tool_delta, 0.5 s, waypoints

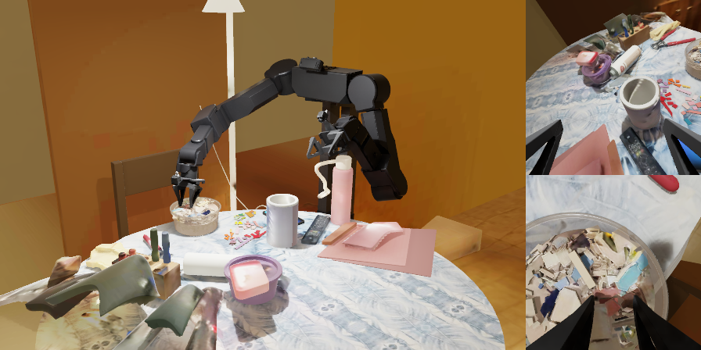R -268 726 1697, -10 96 -27, -94 -1 34, 39. L 187 527 1645, -62 39 -68, -61 31 73, 99. Camera 811, 0 34 94, 100 0 0

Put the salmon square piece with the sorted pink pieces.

R497498504500500500484
